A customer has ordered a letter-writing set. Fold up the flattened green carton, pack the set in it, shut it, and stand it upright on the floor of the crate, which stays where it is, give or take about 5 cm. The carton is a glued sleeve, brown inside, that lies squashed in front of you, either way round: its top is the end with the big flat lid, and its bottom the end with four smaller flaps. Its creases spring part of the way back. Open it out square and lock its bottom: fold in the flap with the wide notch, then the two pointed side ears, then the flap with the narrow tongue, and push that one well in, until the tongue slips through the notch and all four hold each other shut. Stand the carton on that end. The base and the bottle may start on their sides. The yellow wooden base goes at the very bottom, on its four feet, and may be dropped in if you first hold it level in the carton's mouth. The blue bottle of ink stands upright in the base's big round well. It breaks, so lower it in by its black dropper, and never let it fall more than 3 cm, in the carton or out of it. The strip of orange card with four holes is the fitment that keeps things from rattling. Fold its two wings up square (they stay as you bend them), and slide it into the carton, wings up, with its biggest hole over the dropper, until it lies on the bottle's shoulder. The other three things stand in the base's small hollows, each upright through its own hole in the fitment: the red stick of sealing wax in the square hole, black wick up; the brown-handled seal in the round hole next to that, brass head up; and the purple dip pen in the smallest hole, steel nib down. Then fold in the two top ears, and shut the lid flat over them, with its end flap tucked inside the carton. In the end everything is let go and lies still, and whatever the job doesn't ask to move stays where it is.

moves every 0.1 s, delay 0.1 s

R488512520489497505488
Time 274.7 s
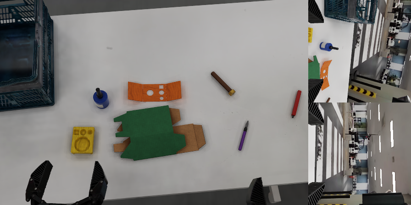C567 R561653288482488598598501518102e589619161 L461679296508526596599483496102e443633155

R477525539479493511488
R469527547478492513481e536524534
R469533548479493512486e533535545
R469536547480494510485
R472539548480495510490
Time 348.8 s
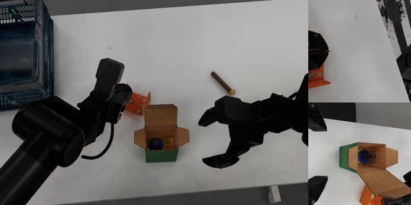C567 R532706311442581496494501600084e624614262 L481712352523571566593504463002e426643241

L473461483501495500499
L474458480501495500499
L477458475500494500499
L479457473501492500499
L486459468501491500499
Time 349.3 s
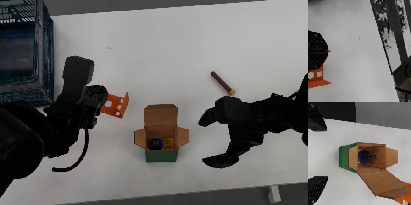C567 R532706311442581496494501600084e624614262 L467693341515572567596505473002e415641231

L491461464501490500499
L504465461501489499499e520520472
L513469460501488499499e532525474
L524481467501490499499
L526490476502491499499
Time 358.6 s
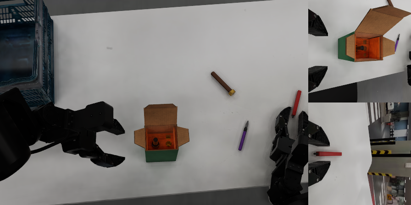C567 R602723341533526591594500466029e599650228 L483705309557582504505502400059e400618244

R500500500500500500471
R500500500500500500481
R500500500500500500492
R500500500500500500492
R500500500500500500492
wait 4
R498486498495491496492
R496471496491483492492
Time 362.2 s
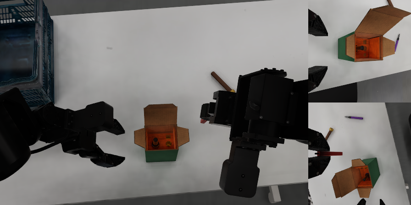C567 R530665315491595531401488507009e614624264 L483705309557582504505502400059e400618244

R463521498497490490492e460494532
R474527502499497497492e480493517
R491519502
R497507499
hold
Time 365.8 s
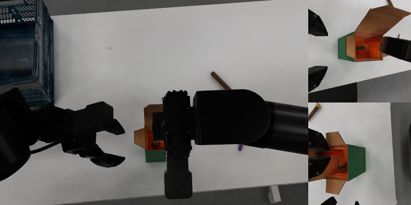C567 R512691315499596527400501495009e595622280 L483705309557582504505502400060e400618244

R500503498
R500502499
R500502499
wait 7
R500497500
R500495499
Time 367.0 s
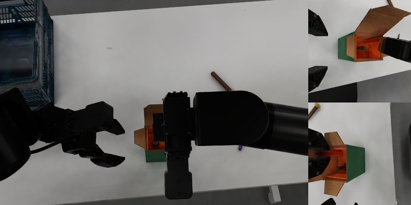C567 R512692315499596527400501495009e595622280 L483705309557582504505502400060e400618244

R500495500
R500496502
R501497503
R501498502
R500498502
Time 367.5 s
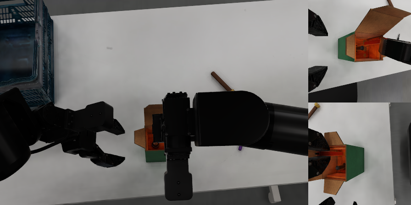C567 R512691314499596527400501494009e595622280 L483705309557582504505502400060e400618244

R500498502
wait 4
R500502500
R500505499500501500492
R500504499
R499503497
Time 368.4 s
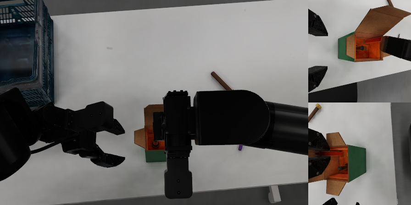C567 R512691315500596528400501496009e595622280 L483705309557582504505502400060e400618244

R499502498
R499502498
R499502498
R499502498
R499502498
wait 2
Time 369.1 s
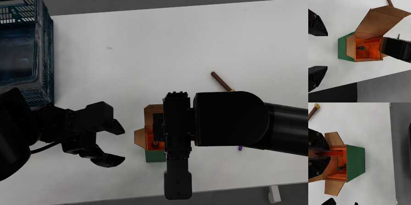C567 R512692315500596527400501496009e595623280 L483705309557582504505502400060e400618244

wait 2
R500506499
R500511499502500501492
R501513498
R502514496502500500492
R503508499
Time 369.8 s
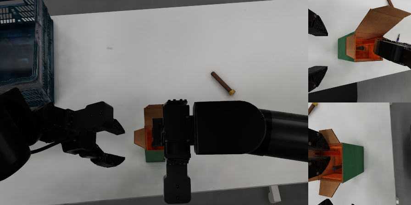C567 R511696314498595530400500495009e595624279 L483705309557582504505502400060e400618244

R502504498
R501500501500500500514
R501499501500500500511
R501499501500500500508
hold
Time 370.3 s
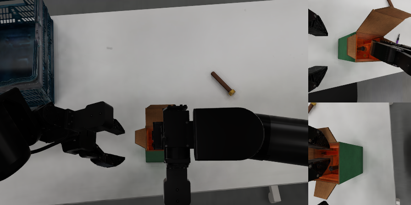C567 R512698314499595530400500495017e596625278 L483705309557582504505502400060e400618244

hold
hold
hold
R501492500
R500485500
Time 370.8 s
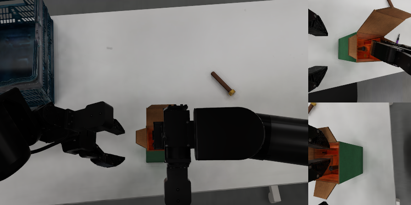C567 R512697314499595530400500495018e596624278 L483705309557582504505502400060e400618244

R499473502
R499465501
R499476502
R499492502
hold
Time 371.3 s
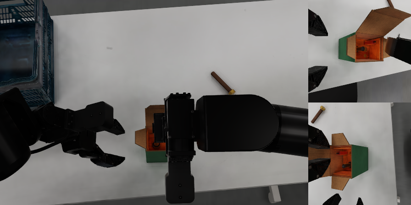C567 R512686314498595531400500495018e598622279 L483705309557582504505502400060e400618244

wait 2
R509497499503512508506
R518494499506524516506
R525499496504529520509
R525502498503529522506
R528506502503529523508
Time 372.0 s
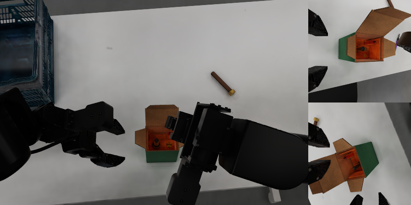C567 R520684316489591541407476528025e609625268 L483705309557582504505502400060e400618244

R529508504502529524506
R531510506500528525507
R531511507499527526505
R533513509498526526507
R533514510497526527505
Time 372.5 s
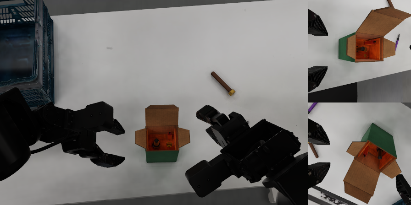C567 R534688320472580553452440564035e624626247 L483705309557582504505502400060e400618244

R534514514496525528507e517494461
R534514515495524528505e513496461
R536515518494524528506
R536516519494522529505
R535518521493521530507
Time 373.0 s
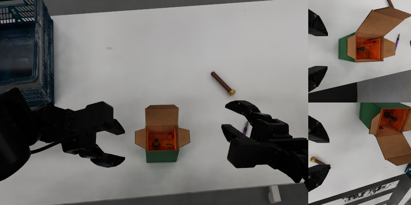C567 R547694326459567562512437576043e631624230 L483705309557582504505502400060e400618244

R536520521491520531505
R533521523490518531506
R532523523489517531500
R526526527488516531500
R523528532488514531500
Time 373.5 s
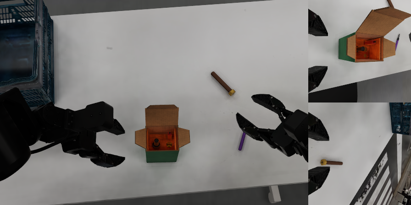C567 R562704337444547569568479570051e623633222 L483705309557582504505502400060e400618244

R508525534494508518500
R496525533499504504500
R491512519
R495505505
hold
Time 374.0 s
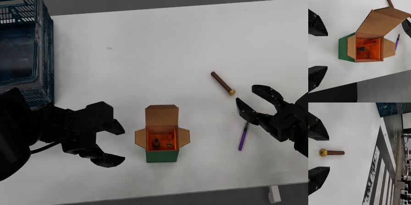C567 R564714350442539572578500563052e609644231 L483705309557582504505502400060e400618244

hold
hold
R498500499
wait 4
R495509503500500500492
R491517507500500500492
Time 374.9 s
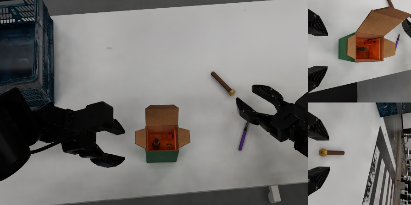C567 R564715350442539571578499563051e608645232 L483705309557582504505502400060e400618244

R489516510500500501488
R492512511500500500492
R494508510500500500495
R494505509
R494504509
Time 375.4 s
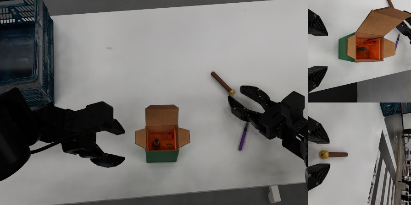C567 R559722354442539571577500563039e601648239 L483705309557582504505502400060e400618244

R494503509
R497501506
R499499503
hold
hold
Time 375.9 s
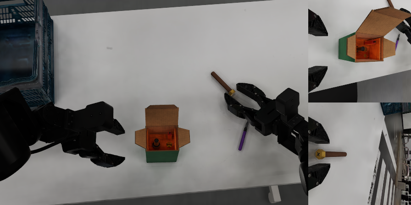C567 R558723356442539571577500563039e598648242 L483705309557582504505502400060e400618244

R500499501500500500461
R500499501500500500461
R501499501500500500472
R501500501500500500481
R501500501500500500481
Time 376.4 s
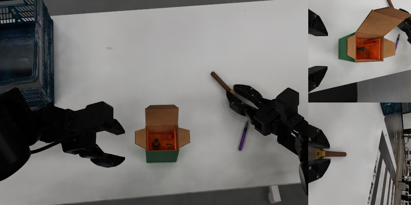C567 R557723356442539571577500563020e599648242 L483705309557582504505502400060e400618244

R500500500500500500481
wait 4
R500482496504497491490
R499464492507494482490
R493448485511489473490
R487444479512485468490
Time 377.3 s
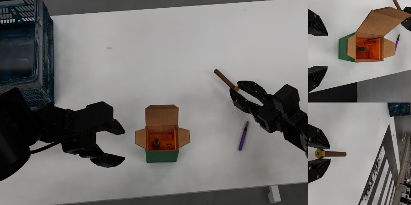C567 R559714355447546571572481567020e608643237 L483705309557582504505502400060e400618244

R482445475512482467490
R481449475511482467490
R479455473510480468490
R478457474509479468490
R479461474507478468490
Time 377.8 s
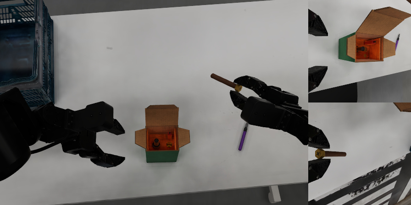C567 R553690343460564565522437575020e627626237 L483705309557582504505502400060e400618244

R477463474506476469490
R477466474505475470490
R478469474504475470490
R478472475503474471490
R476474476502472472490
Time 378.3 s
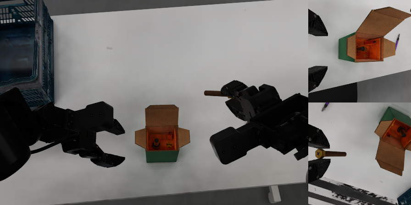C567 R544675331474578556458438567020e630617249 L483705309557582504505502400060e400618244

R476477477501471473490
R475478478500471474490e478501531
R474482479499470475490e472502535
R473485481497470476490
R470496483496472478490
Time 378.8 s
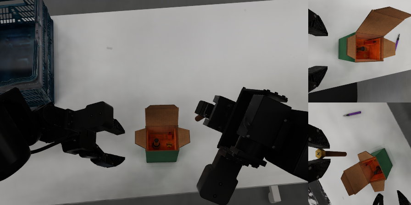C567 R531665315492590542405480525020e619616267 L483705309557582504505502400060e400618244

R464505484496473481490
R470519490498485489490
R476527499500496497490e477502513
R489520499e491498507
R498505501
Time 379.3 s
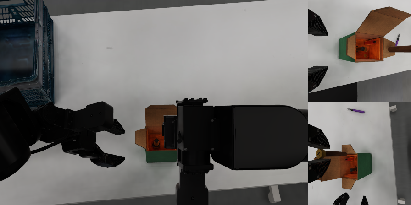C567 R517672310500593536400502497020e602617280 L483705309557582504505502400060e400618244

R500499502
R499499502
hold
hold
hold
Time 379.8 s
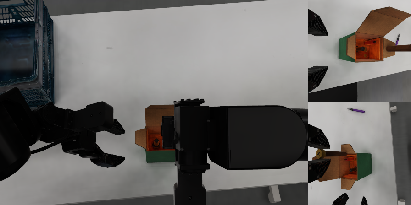C567 R516673310501593536400502497020e601617281 L483705309557582504505502400060e400618244

hold
R492504499
R484507499501500500490
R488517498
R496524498e495500502
R501519498e498495504
R502514500
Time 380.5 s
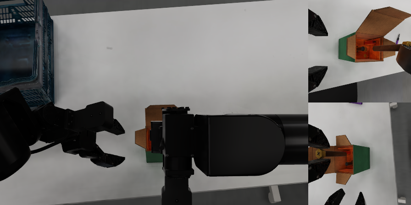C567 R511679310500593537400501497020e597619282 L483705309557582504505502400060e400618244

R501514501
R502515499
R501513498
R501509498e498496503
R501508498e498494504
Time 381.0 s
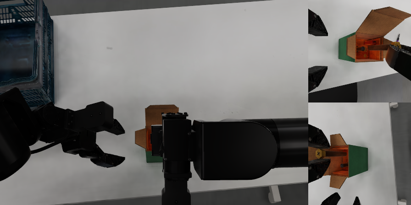C567 R512685310500593537400502497020e597619282 L483705309557582504505502400060e400618244

R501507500
R501508500
R501508500
R501507499
R501504498
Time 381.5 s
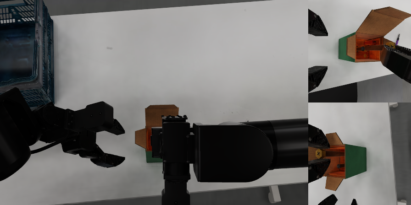C567 R512688310501593537400502497020e597618283 L483705309557582504505502400060e400618244

R500502499e498497503
Re498497503
hold
hold
hold
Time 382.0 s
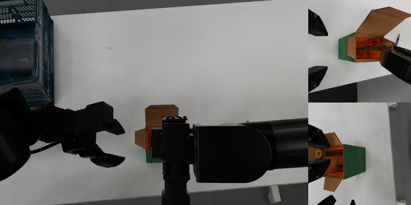C567 R512689310501593537400502497020e597617283 L483705309557582504505502400060e400618244

hold
hold
R500503499
R501506499
R501506499
R501503499
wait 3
R500506499501501498490
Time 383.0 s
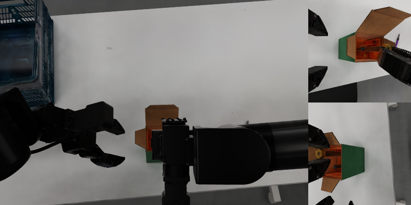C567 R512690310501593537400502497020e596618283 L483705309557582504505502400060e400618244

R499512499501501496490
R498515497500500496490
R499513499501500496490
R500508499
R500504499
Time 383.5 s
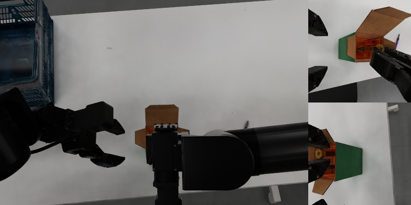C567 R511695310506592539400508498020e592620283 L483705309557582504505502400060e400618244

R501501500500500500514
R500500500500500500511
R500500500500500500509
hold
hold
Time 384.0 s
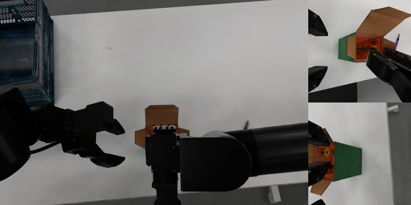C567 R511696310506592539400508498029e592620283 L483705309557582504505502400060e400618244

hold
hold
R500493500
R500486500
R500472502e502484509
R500464503e502479511
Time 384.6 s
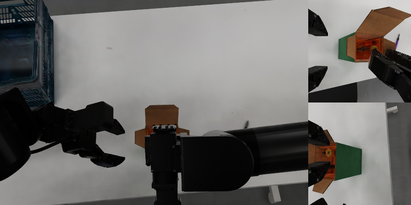C567 R511692309507592538400508498030e592619284 L483705309557582504505502400060e400618244

R499475504
R500491503
R501499501
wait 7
R502493501503511510500
R503488500507521520500
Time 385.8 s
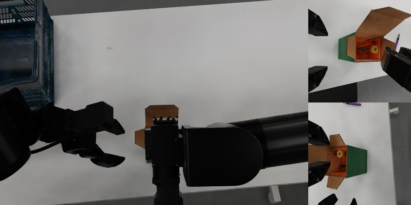C567 R511684310505591540400505501030e594616285 L483705309557582504505502400060e400618244

R507493493506526524500
R508498489504527526500
R512502490503527527500
R514505490503527526500
R515509490502528526505
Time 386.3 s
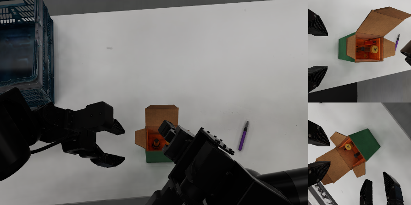C567 R515679310488583555420459544030e604627270 L483705309557582504505502400060e400618244

R515511489501528526505
R518513490500528526505
R517514490500528526500
R518515490500529526500e495529441
R518515491500529526500e495527432
